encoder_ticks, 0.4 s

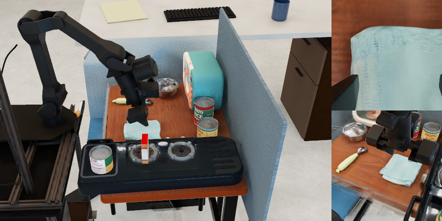R joints -9 85 48 -32 -3 -7, 309 -40 50, 35 -1 -94, -2 -100 0, 55. Camera 304 -1073 820, 6 81 -58, 100 -7 0
1948,3017,2594,1679,2017,1969,55

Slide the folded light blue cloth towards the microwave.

1951,3057,2552,1761,2019,1976,55
